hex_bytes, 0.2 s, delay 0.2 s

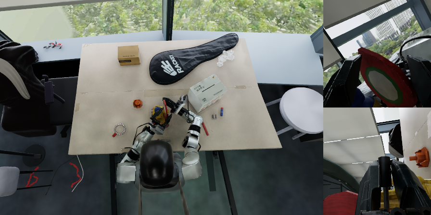R 14 935 377, -81 -12 58, -19 98 -5, 14. L 21 849 273, 64 -33 69, 73 54 -42, 53. Camera 1039, 0 94 33, 100 0 0

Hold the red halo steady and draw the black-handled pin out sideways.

87D7D68AF7F27EA729FFF800800800800800800585
